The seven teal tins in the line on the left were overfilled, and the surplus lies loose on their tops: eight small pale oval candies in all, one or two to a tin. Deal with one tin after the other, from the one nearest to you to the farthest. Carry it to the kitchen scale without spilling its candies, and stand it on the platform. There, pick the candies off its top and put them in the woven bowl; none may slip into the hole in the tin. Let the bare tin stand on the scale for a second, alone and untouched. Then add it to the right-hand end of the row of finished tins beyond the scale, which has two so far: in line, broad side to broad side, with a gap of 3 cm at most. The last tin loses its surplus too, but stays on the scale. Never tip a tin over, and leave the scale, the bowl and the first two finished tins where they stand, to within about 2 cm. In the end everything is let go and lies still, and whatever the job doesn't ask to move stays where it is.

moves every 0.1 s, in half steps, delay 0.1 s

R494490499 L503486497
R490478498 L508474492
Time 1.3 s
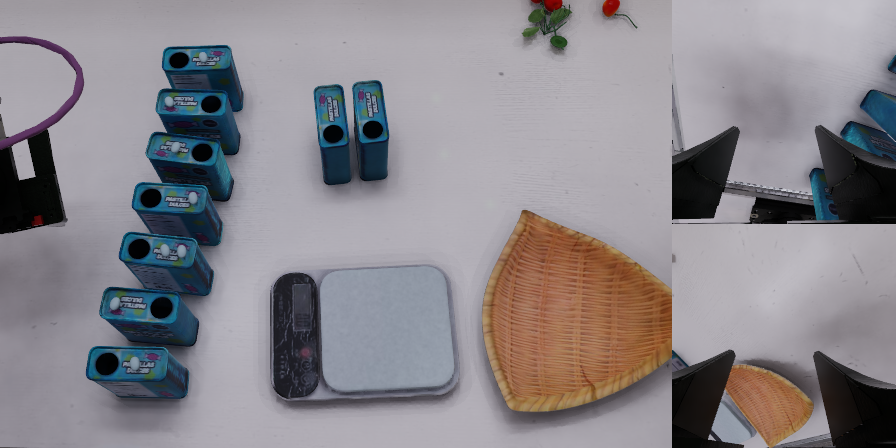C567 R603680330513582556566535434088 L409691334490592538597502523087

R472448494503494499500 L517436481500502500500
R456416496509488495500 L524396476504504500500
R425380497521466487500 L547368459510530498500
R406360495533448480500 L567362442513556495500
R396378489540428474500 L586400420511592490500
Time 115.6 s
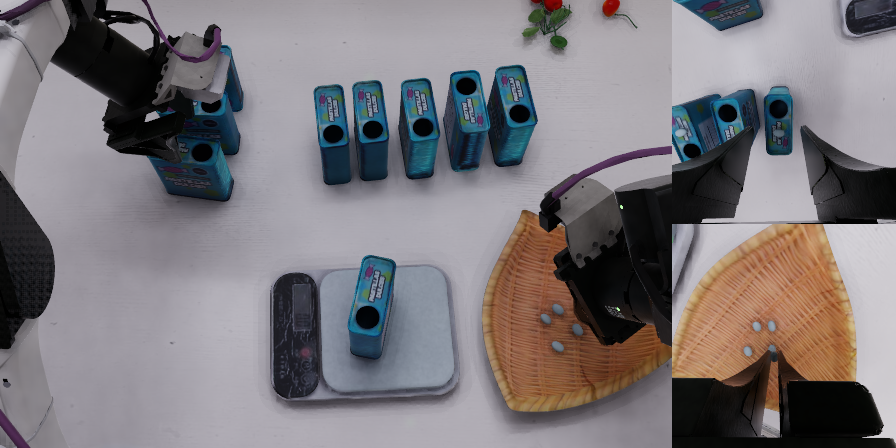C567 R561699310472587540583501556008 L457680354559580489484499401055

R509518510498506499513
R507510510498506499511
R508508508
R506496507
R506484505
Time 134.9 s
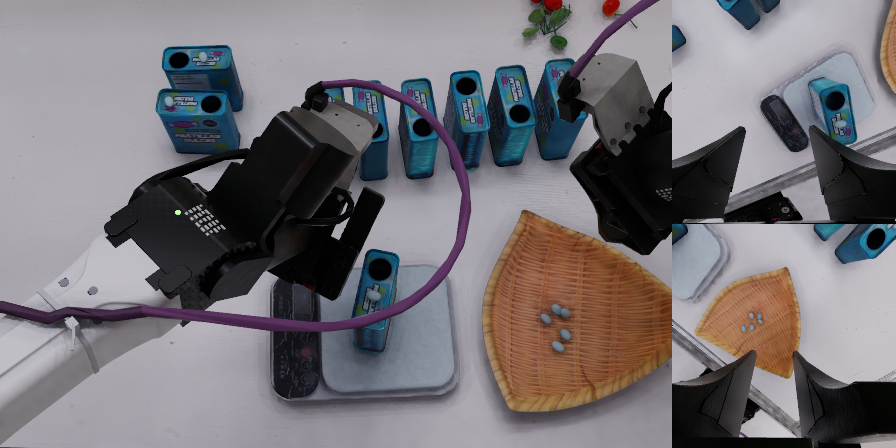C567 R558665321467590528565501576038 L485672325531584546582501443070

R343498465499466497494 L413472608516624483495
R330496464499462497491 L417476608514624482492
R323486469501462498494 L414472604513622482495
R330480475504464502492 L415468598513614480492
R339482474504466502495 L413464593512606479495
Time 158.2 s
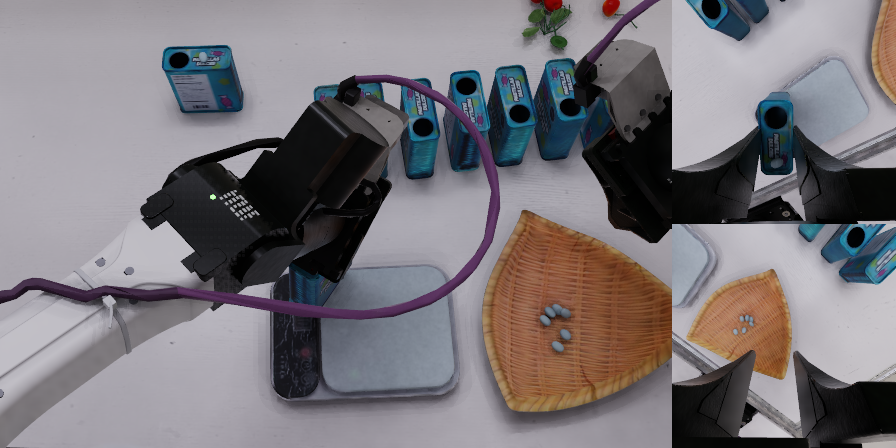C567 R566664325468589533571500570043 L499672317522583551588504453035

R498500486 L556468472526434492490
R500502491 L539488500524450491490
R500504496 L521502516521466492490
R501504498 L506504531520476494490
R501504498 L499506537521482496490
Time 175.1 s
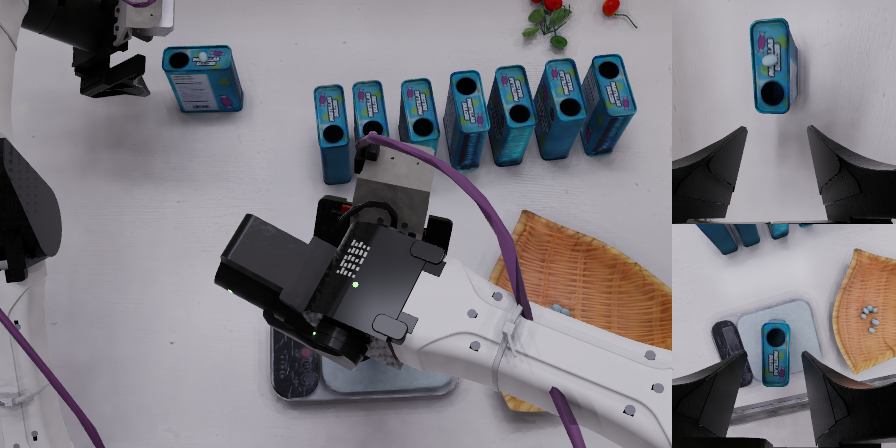C567 R509672312519575563597498474061 L442688385563576514500517402069

R498496499
R498496499
R498496499
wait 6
R495510502501498503500
R491520505
R491538505
R497556503
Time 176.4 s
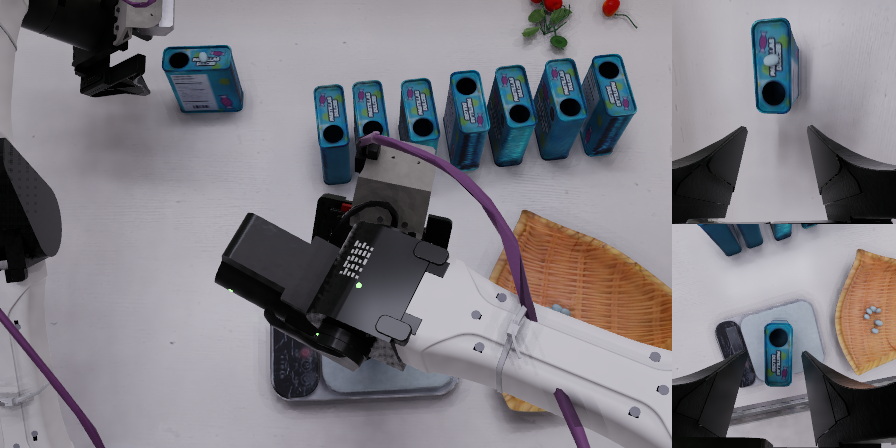C567 R508672312517575564597500474061 L442688385563576514500518402069

R504558500
R507550499499500497500
R504530500
R501516503
R501512503
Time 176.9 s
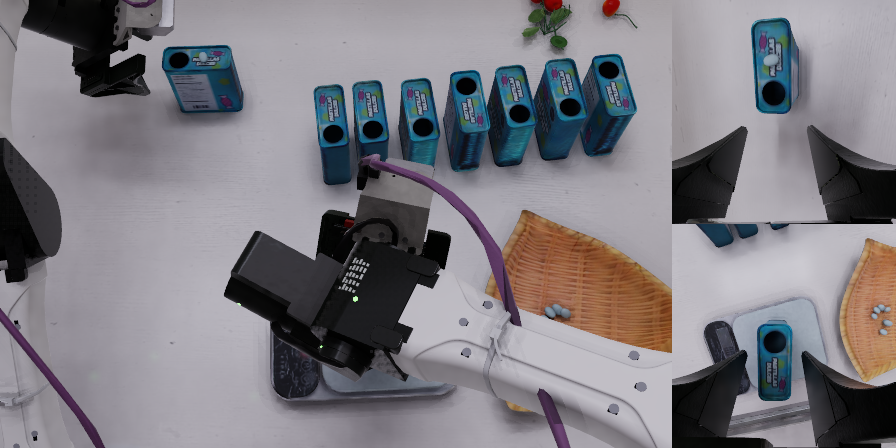C567 R509679312518575563597499474061 L442688385563576514500518402069

R504510502
R504510500
R506512501
R504510500
R504506500
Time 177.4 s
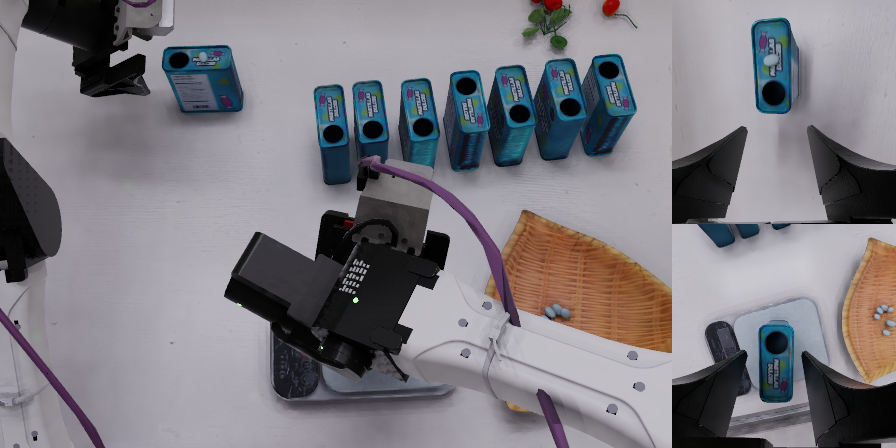C567 R509680312518575563597499474061 L442688385563576514500518402069

hold
hold
hold
hold
hold
R502500501500498500465
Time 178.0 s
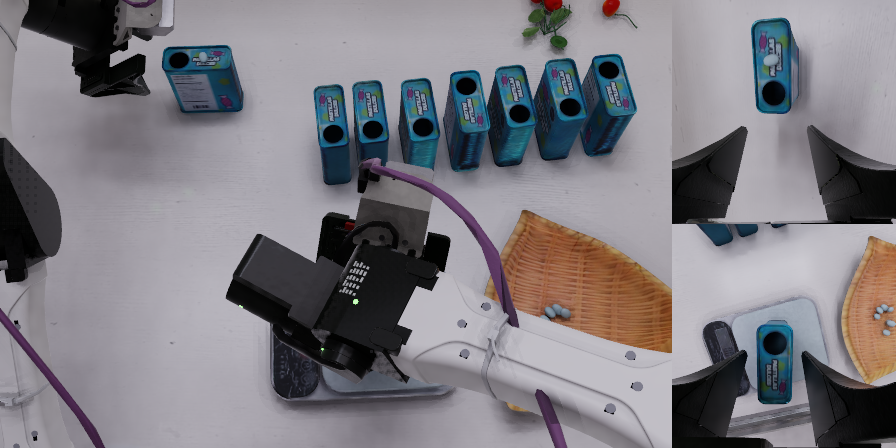C567 R509680312518575563597499474061 L442688385563576514500518402069

R502500501500500500465
R502500501500500500475
R499500502500500500492
R499486502500500500492
R499472502500500500492
R497434501
R497398501
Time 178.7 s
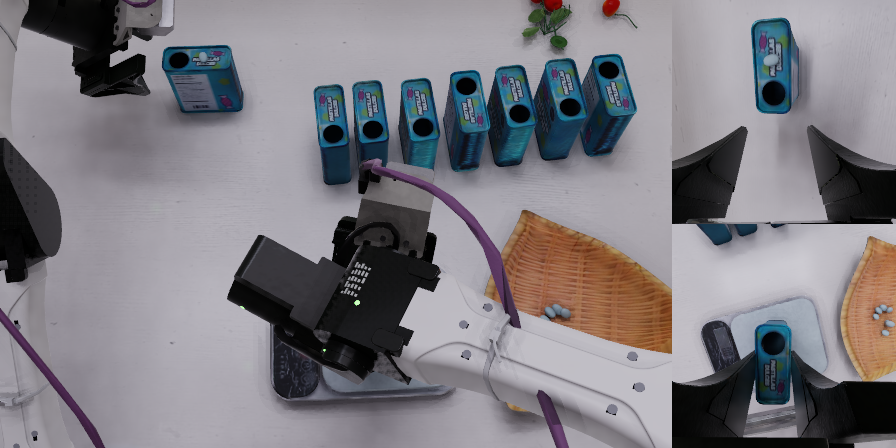C567 R510679311518576563597497475035 L442688385563576514500518402069

R499376506
R514380508501498498490
R554410526497490492490
R588432548496480489490
R629448575497474492490
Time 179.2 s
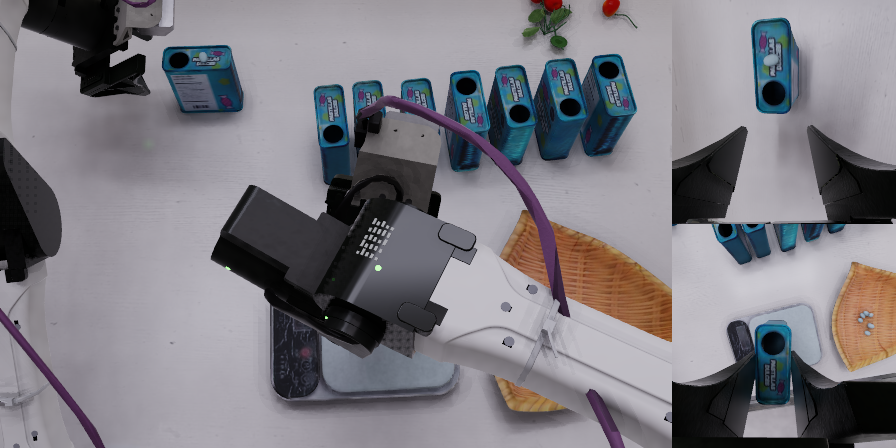C567 R512660315514576564598500478035 L442688385563576514500518402069

R646454589500470496490
R644458595502466501490
R633464601504462502490
R623474603504460502490
R622478605504460502490
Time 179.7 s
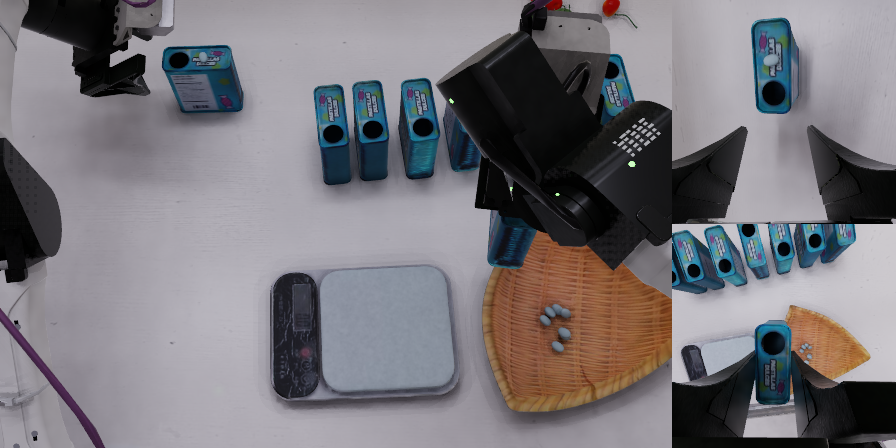C567 R547653331511578562599497487035 L442688385563576514500518402069

R621478606505460504490 L499500502
R621472606506460505490 L501498503
R621468611508458506490 L511498505503498499500
R617462622511458505490 L523504503
R612474637515462505490 L539510500
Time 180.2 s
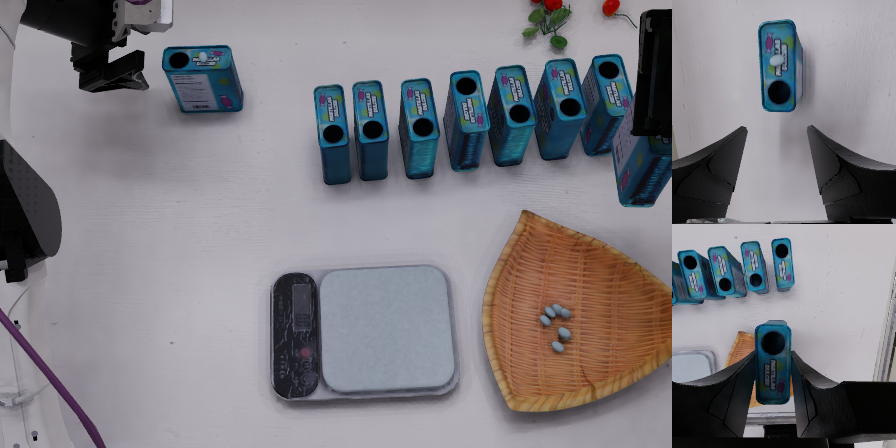C567 R578650347502580561600498498035 L442689385563576514501518402069

R610490641515468505490 L551492503
R577526637516474503490 L565480502
R548550637520482504490 L572470501504498500500
R503584622518486504490 L569462502506498501500
R475600616520490504490 L562462503506496501500
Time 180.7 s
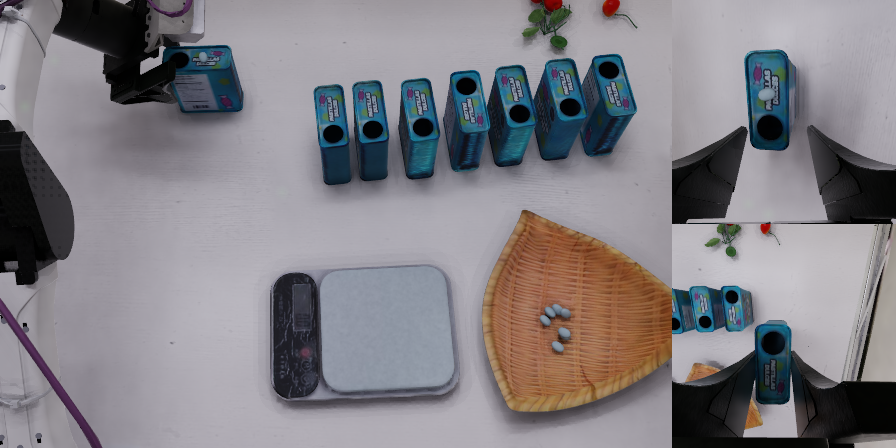C567 R597659367498579561600498505035 L452692385564576512501515401069

R466604596517492505490 L550468500505498502500
R460602581514492504490 L540474498
R465582563513494506490 L525474498
R471564551514496504490 L512474497
R477544538513498506490 L504472500505498504500
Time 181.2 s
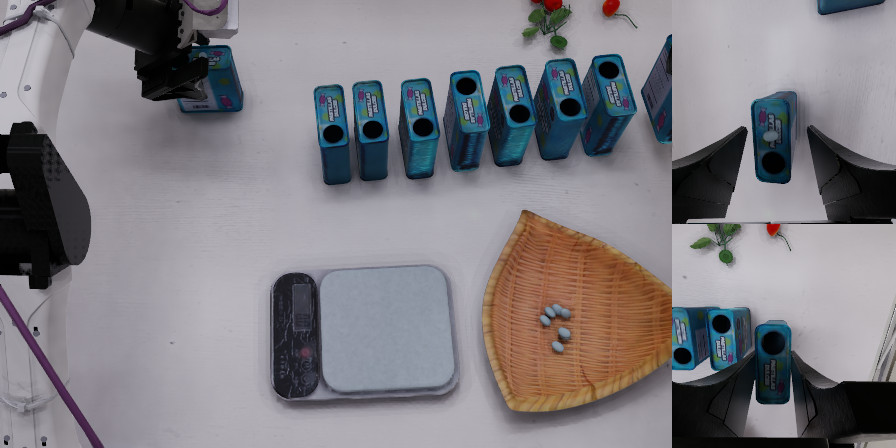C567 R593680374495579561600499509035 L459692385565575512500515401069

R479532532511498505490 L502472501505498504500
R480520530510498507490 L502470501505498504500
R483512529510498507490 L503472499505498504500
R485508528508500506490 L503474499505498504500
R485508528508500506490 L503476497
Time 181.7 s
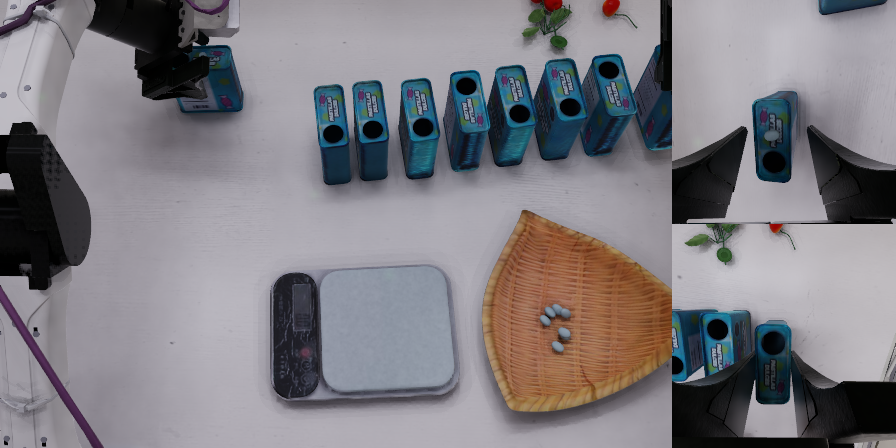C567 R593683375495579562600499510035 L459691385564576513501516401069

R486508527508500506490 L503484497
R484506526508498506490
R486506522506498505490 L501514498
R489506515 L498522499
R491502509 L499516502
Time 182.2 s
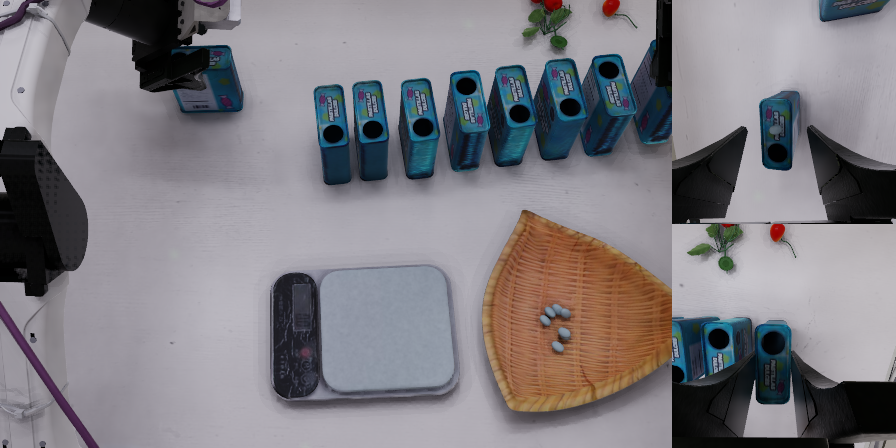C567 R591684378495577564600500509035 L459687385563576515501518402069

R496496505 L499514502
R497494503 L499512502
R500496500 L499512502
R500496500 L499510502
R500496500 L499508502
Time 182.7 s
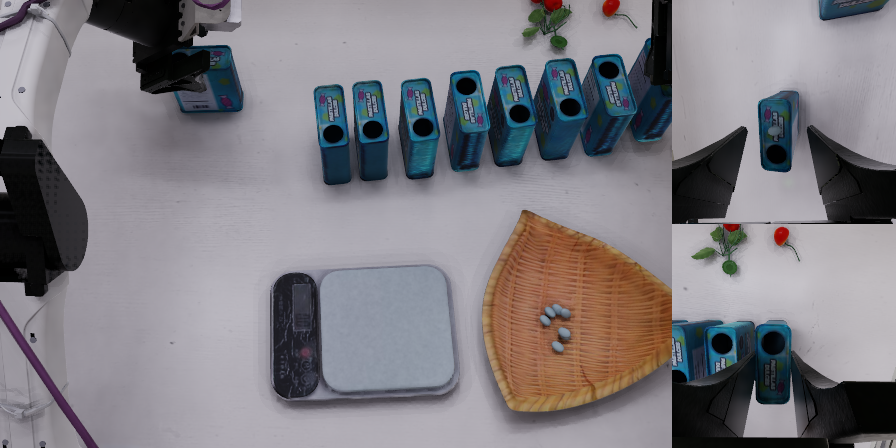C567 R591684378493576564600501510035 L459687385563576515501518402069

R502496501 L499508502
R502496501 L500508500
R502496501 L500508500
R502496501 L500508500
R502496501 L500508500
R502496501 L500506500
R502496501 L500504500
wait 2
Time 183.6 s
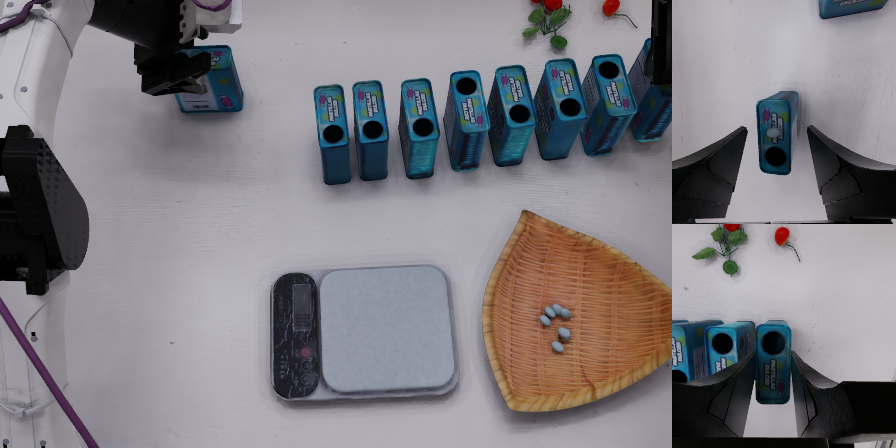C567 R591684378493576564600501510035 L459688385563577514501517401069

R500496500
R501504498
R499510497503502499490
R501520494
R500528491
R499534487
R499530488
R499516493501502498514
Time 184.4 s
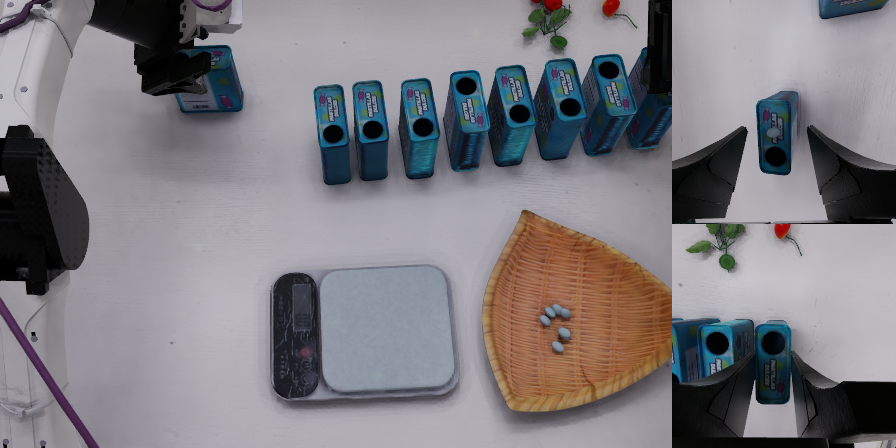C567 R591688377493577564600501510035 L459688385563577514501517401069

R500510496501502498508
R500510491498502499506 L500498500501500498460
R499512488 L500498500501500498460
R500502480 L502500501500500500470
R501494472 L503500499500502500490
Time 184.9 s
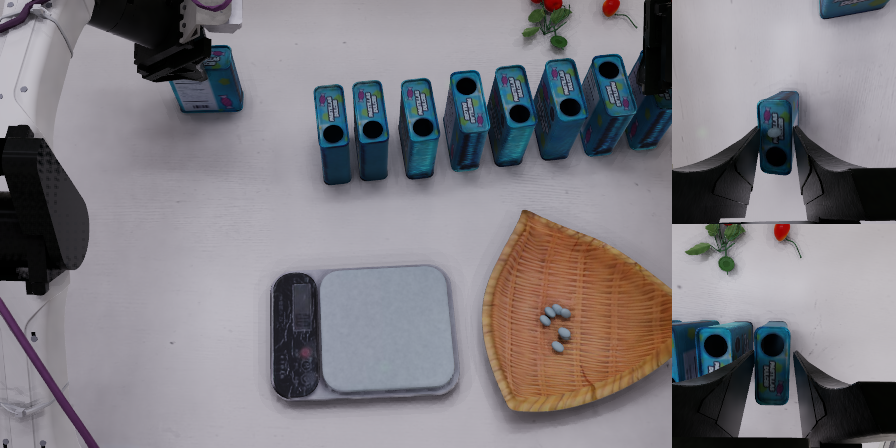C567 R591688378493576565600501510043 L459688385563576514501517402038

R503468449 L506486496500502500490
R505442425 L507474494500500500490
R509422412 L517442486
R512414409 L526412476501498498490
R500442406492494499500 L533406466503492499490
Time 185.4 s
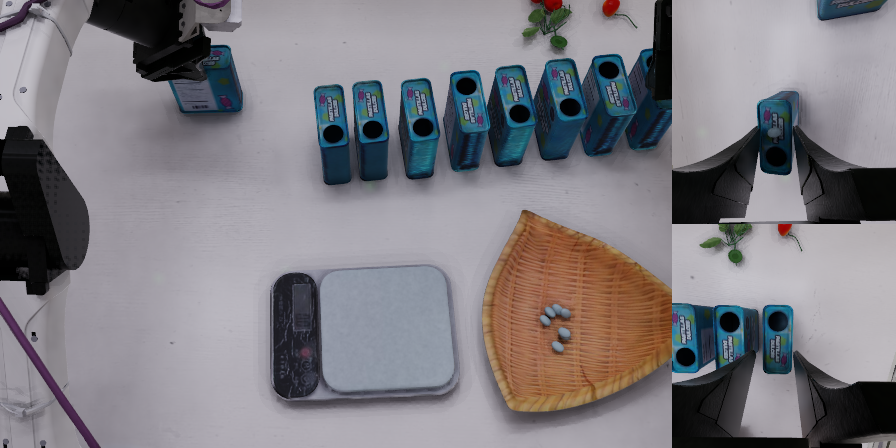C567 R590676370493573568600500510043 L460685384563576515501518402038

R495476399484486497500 L535414456500486500490
R470504375472466494500 L529420449502480501490
R449512355465448491500 L524410465511476500490
R425506335461432489500 L520412474518474499490
R405496324462422487500 L516422479520470500490
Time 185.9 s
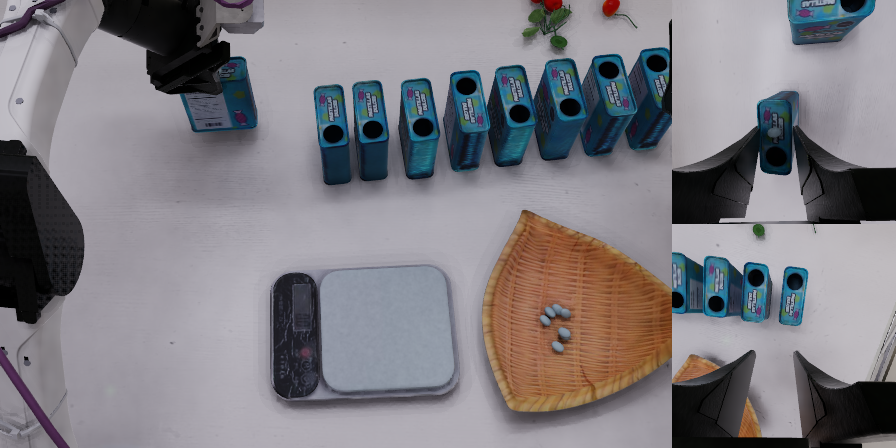C567 R585668353485578560596498526043 L466679374562578514509511401038

R400498331464422488500 L517436472518468499490
R409504339464428488500 L518440469517466501490
R433512365467442490500 L523438462517460501490
R449518383469452491500 L525434459520456500490
R467518411476466494500 L529434449518446499490
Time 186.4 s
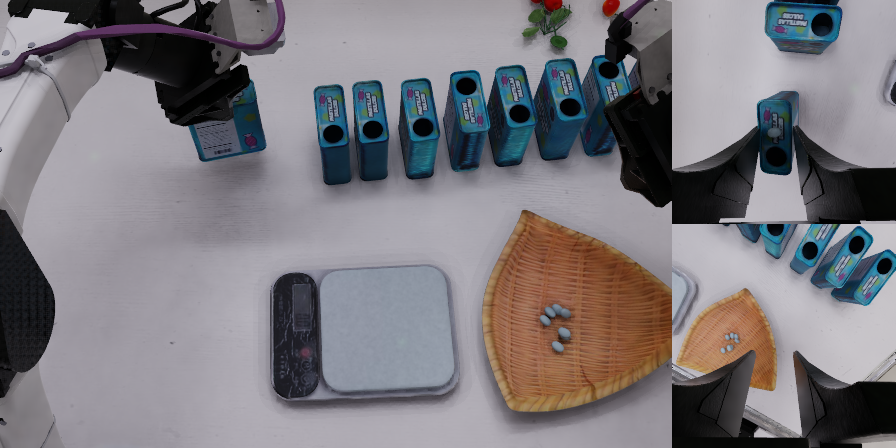C567 R568663332470586541578497563043 L470677362556579524525511404038

R478514431480476496500 L530432443518438499490
R489512451486484498500 L540436430518424499490
R495514463487490499500 L548440421518414499490
R497512468489492500500 L554446417519408497490
R497512472491494500500 L554448423519406496490
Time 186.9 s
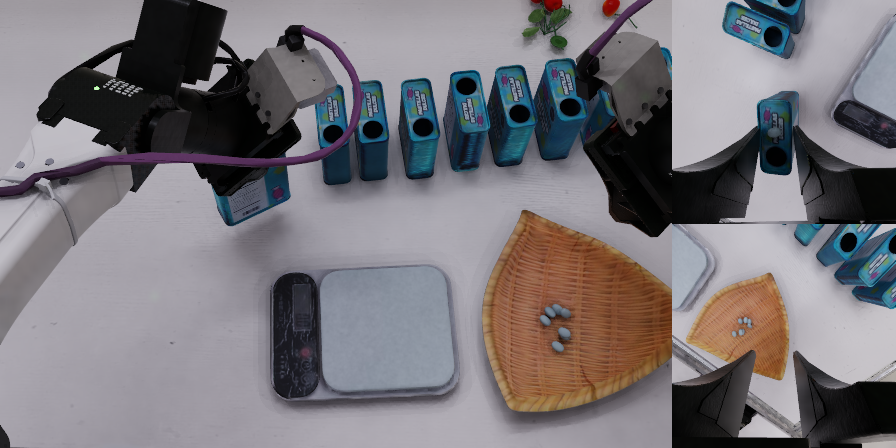C567 R566663327469588535572498569043 L481673340541582540554514417038

R497512472491494500500 L549456434521402496490
R497512472491494500500 L545462439519398496490
R498512475491496500500 L551466435519398496490
R498512479493498501500 L551468429519398497490
R499510488 L560470444519410496490
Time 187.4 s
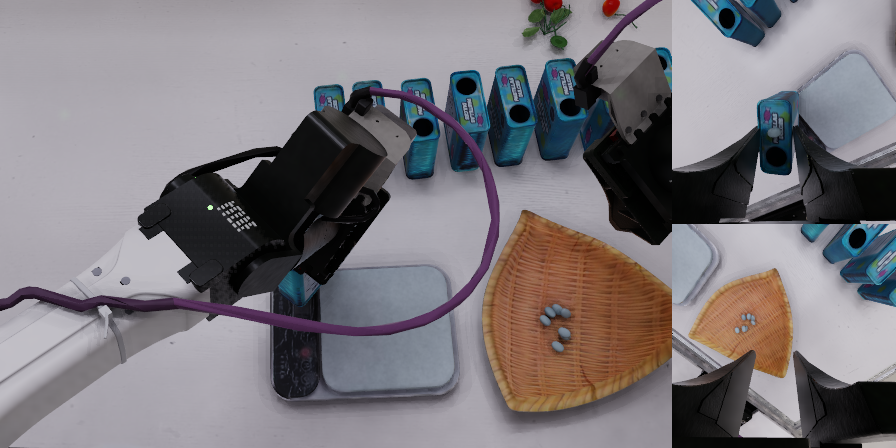C567 R565664324468589532571500571043 L497671320518581555583518447038

R500506496 L562476455519420496490
L538492478519440496490
L521502496519458496490
L501506513519472497490
L494508524520482500490
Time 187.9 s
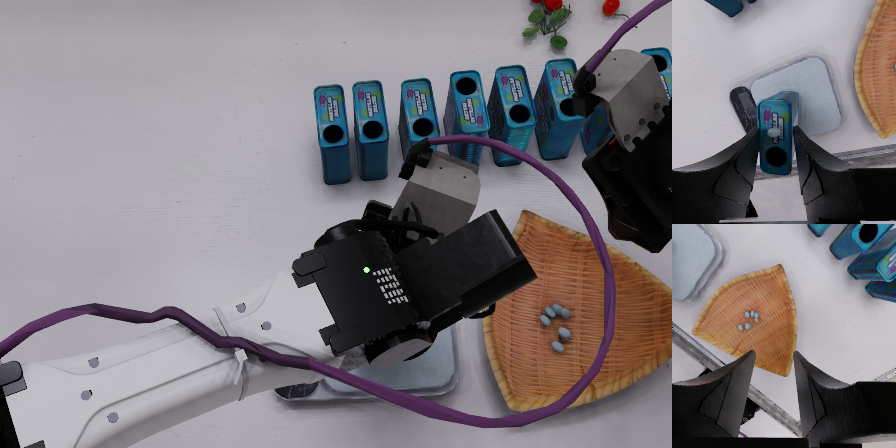C567 R565664323467589531571501571043 L509674310503581559594517471038

L491512525519486502490
L489518524517488501490
L494514524517490501490
L498510525518492499490
L499506526518492499490
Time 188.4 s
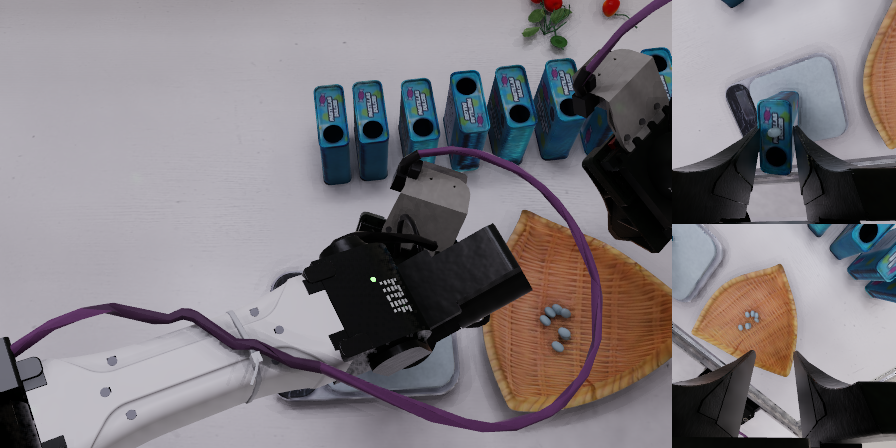C567 R565664323467589531571501571043 L508680310501581559595518474038

L498506525518492499490
L495508522514492502490
L490514517512492503490
L489512515511494505490
L488512512509494504490
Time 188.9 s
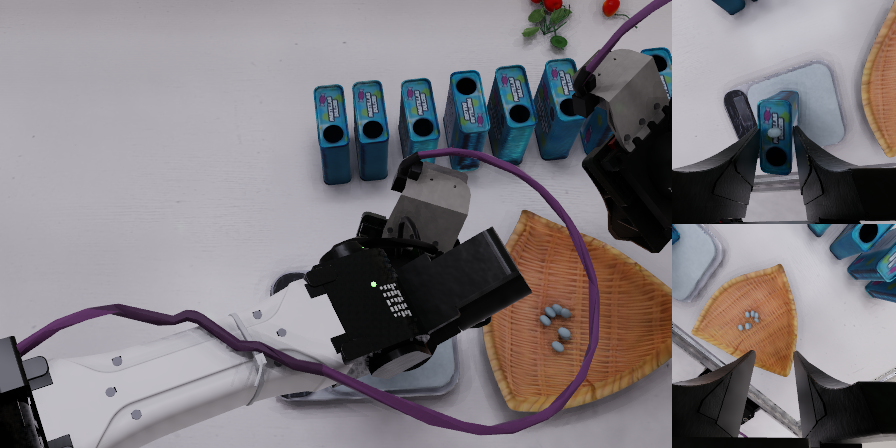C567 R565664323467589531571501571043 L509680311502578562595518475038

L487512510508494506490
L487512510506494505490
L485512509506494507490
L485512509506494507490
L486512507506494507490
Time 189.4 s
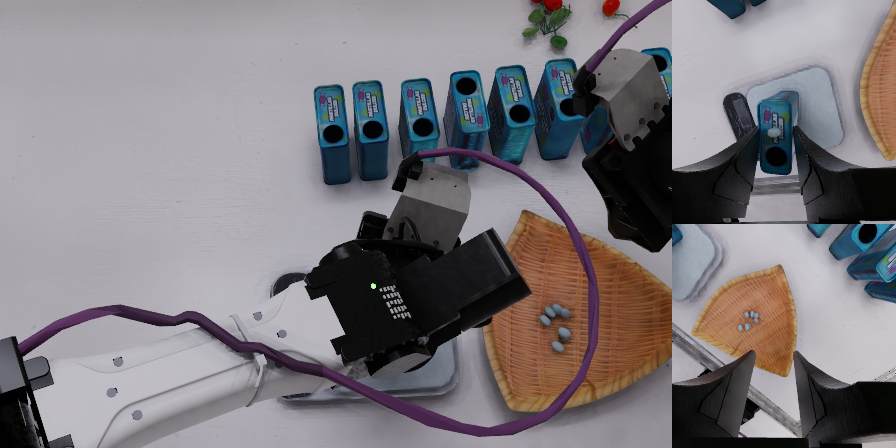C567 R565664323467589531571501571043 L509680312502577564596517476038

L487512505506496507490
L485510504504496506490
L485510504503496508490
L486512502501496507490
L486512502501496507490
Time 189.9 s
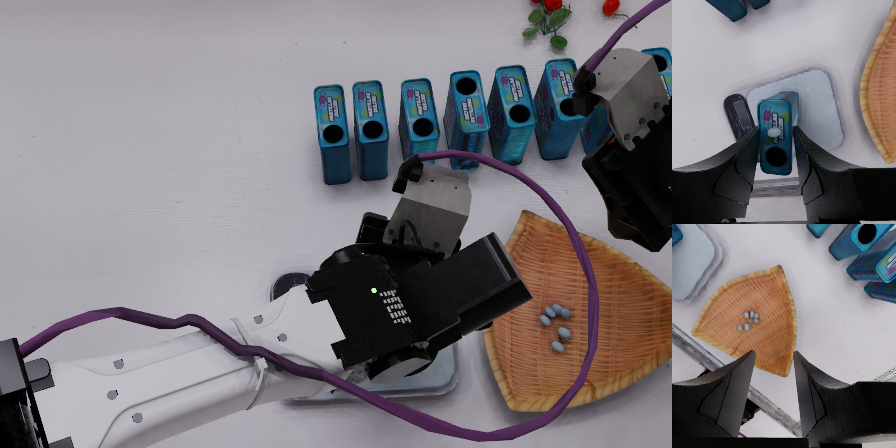C567 R565664323467589531571501571043 L509680312502576565596518477038

L486512502501496507490
L486512502501496507490
L486512502501496507490
L488512503501496507490
L493506501500498504540
L500502500500500500540
L502498501500500500535
L507484503502500495506
L509468500502500495500
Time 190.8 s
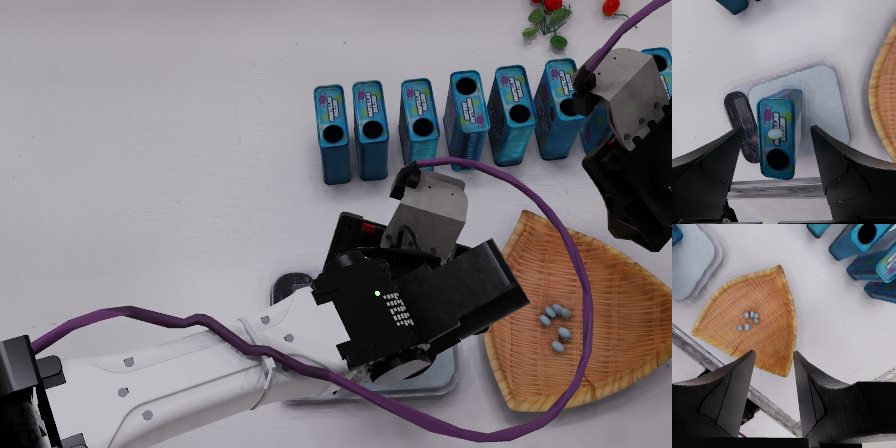C567 R565664323467589531571501571043 L508683312500577564595520477079

L506456496502500495500
L504424486502500495500
L503392479503500493500
L504374476504502491500
L498376475506502492500
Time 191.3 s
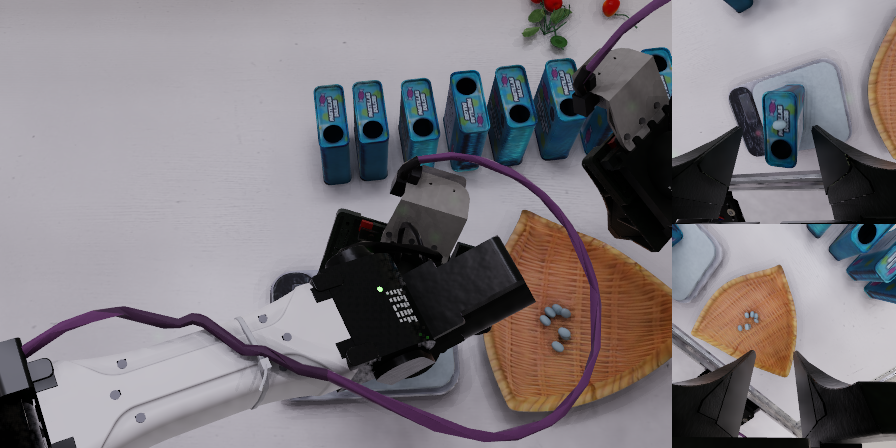C567 R565664323467589531571501571043 L508676310499577563595520476080

R488500497498498499500 L478394486505522489500
R476500494498496499500 L462410496502544486500
R442500487499488497495 L428428510503576479500
R410498482497480497495 L406442524502600475500
R372498474498470495491 L384454534507616470500
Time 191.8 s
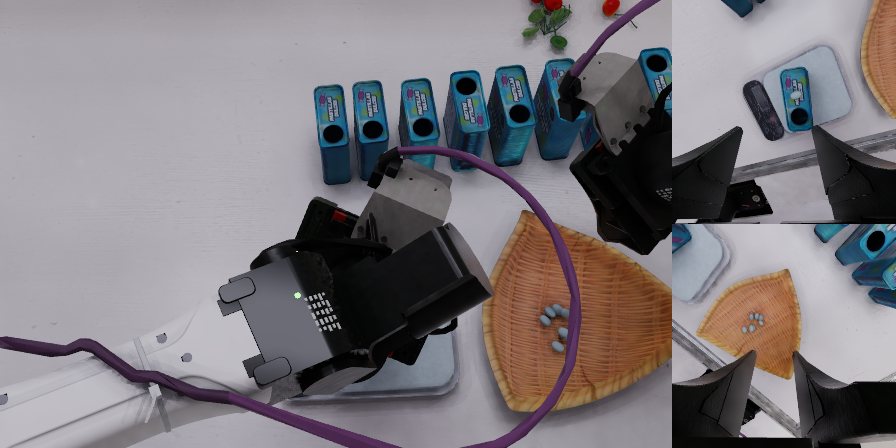C567 R558664321465590528566502575038 L495668308516580558588515455080

R350496473498466495494 L384456534512628464500
R337496473499462493491 L389460534515628461505
R334494474499462493494 L390464530520626461505
R343496478499464493492 L402466529519616462505
R354498479499468493495 L403472520515604465500
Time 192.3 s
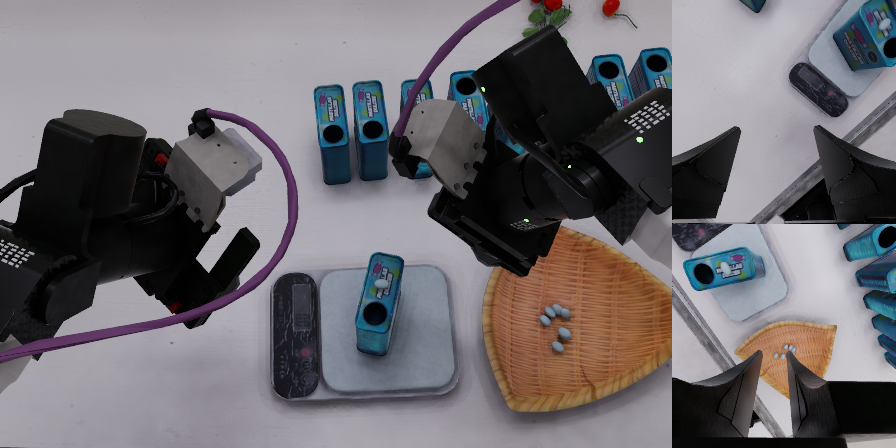C567 R525664315460590516540501592026 L463668318551576539560500420085

R381508482500474496494 L419466521515588467500
R402516485500478496500 L429454527518574469500
R439528490500486496500 L456452520519556471500
R459532499502492496500 L483454510519542478500
R482530501 L509454500517528481500
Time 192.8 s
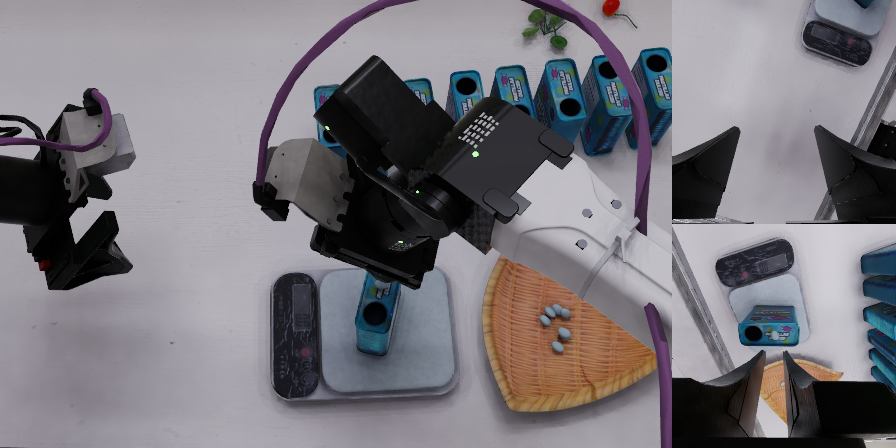C567 R506668311460591508525502597020 L444670325568571518531494405085

R493528501502500496500 L517452501515516485500
R498526499 L516456503513508486500
R501520498 L515458507511504485500
R498514499 L515458507511504485500
R499514497 L514458508511504485500
